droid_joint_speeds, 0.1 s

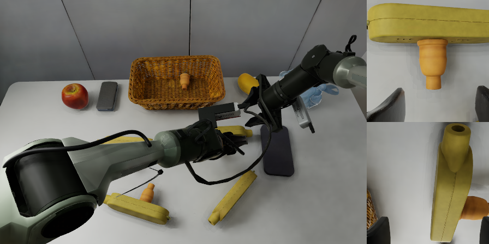R joints 2 121 -84 33 57 67, 414 -182 108, 3 48 -87, -99 -10 -9, 56. L joints -58 123 -86 24 33 -80, 328 -85 87, 40 -22 -89, 5 -96 27, 55. Camera 9 3 687, 55 0 -83, 0 -100 0

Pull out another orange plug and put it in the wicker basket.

[-0.06, -0.03, 0.09, 0.07, 0.02, -0.01, 0.44, 0.00, 0.01, -0.02, -0.01, 0.01, 0.02, 0.44]
